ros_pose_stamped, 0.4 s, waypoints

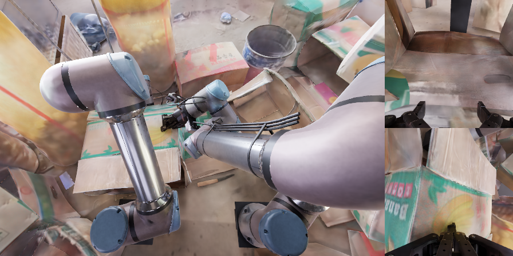R 366 146 316, -16 74 -65, -15 64 76, 0. L 454 262 83, -68 -9 -72, -13 99 0, 88. Camera 75 0 941, 43 2 -90, 2 -100 -2
right_pose: {position: {x: 0.3664, y: 0.1460, z: 0.3162}, orientation: {x: 0.102, y: -0.903, z: -0.415, w: 0.044}}
right_gripper: {position: 0.0000}
left_pose: {position: {x: 0.4538, y: 0.2620, z: 0.0832}, orientation: {x: 0.062, y: -0.926, z: 0.025, w: 0.371}}
left_gripper: {position: 0.0876}

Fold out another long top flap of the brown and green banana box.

right_pose: {position: {x: 0.3670, y: 0.1450, z: 0.3132}, orientation: {x: 0.100, y: -0.905, z: -0.411, w: 0.045}}
right_gripper: {position: 0.0001}
left_pose: {position: {x: 0.4565, y: 0.2612, z: 0.0818}, orientation: {x: 0.064, y: -0.926, z: 0.024, w: 0.370}}
left_gripper: {position: 0.0875}
